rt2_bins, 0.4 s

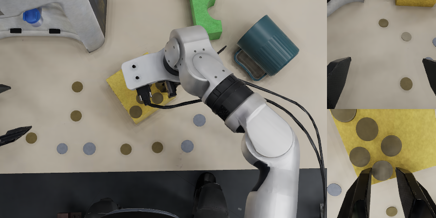R 321 0 61, -10 24 -96, 94 34 -1, 26. L 255 267 78, 39 -66 -64, -82 -56 7, 85. Camera 138 -15 852, 16 1 -99, 5 -100 0

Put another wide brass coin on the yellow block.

0 129 127 130 128 127 129 138 128 128 128 128 128 128 0
